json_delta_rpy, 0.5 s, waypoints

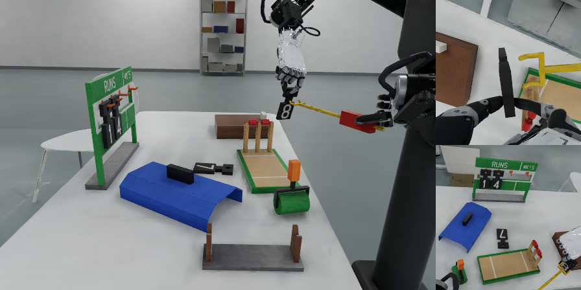R 324 -151 178, 17 -8 -98, -43 89 -15, 8, tips -1 111 195, -2 154 202, -11 117 143, -31 122 144, -48 130 145. L 167 46 153, 56 -63 -53, -82 -53 -22, 21, tips 26 107 197, 28 159 206, 31 119 145, 49 121 142, 66 128 140. Camera 427 808 370, 10 -93 -36, -99 -11 1

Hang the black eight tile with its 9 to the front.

{"right": {"position": {"x": 24.7, "y": -14.7, "z": 3.3}, "rotation": {"roll": 1.0, "pitch": -0.2, "yaw": -21.5}, "grip": 0.00, "ring": {"ring_x": 0.0, "ring_y": 0.0, "ring_z": -0.1}}, "left": {"position": {"x": -0.6, "y": 0.8, "z": -0.6}, "rotation": {"roll": 0.1, "pitch": 0.3, "yaw": 0.0}, "grip": 0.00, "little": {"little_x": 0.0, "little_y": 0.0, "little_z": -0.1}}}
